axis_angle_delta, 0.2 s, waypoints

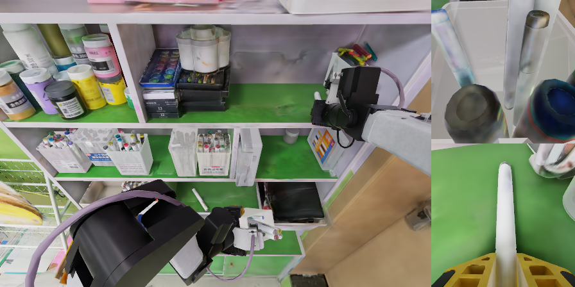R 554 -313 273, 84 -19 -50, -22 -97 0, 14. L 332 -81 -2, 55 -63 -54, -76 -12 -64, 76. Camera 61 3 605, 73 1 -68, 1 -100 0

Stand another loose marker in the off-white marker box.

right position: -4.0 0.0 4.0; rotation: 0.29 0.96 -0.03 0.8; gripper: 0.0
left position: 0.0 0.0 0.1; rotation: 0.80 0.55 0.26 0.1; gripper: 3.4
